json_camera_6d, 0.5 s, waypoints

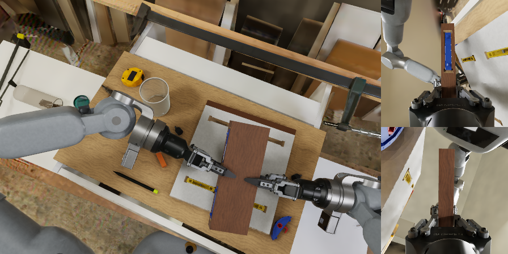R 133 122 660, -98 -20 -9, 7 8 -99, 28. L 92 110 656, 89 45 10, -7 -8 99, 28. Camera 1161, 0 -37 -93
{"right": {"position": [0.133, 0.122, 0.660], "rotation": [-0.202, 0.978, 0.060, 0.074, 0.076, -0.994], "gripper": 0.028}, "left": {"position": [0.092, 0.110, 0.656], "rotation": [-0.456, 0.889, 0.034, -0.074, -0.076, 0.994], "gripper": 0.028}}

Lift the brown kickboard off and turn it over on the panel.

{"right": {"position": [0.133, 0.122, 0.660], "rotation": [-0.202, 0.978, 0.060, 0.073, 0.076, -0.994], "gripper": 0.044}, "left": {"position": [0.093, 0.110, 0.656], "rotation": [-0.456, 0.889, 0.037, -0.071, -0.078, 0.994], "gripper": 0.000}}
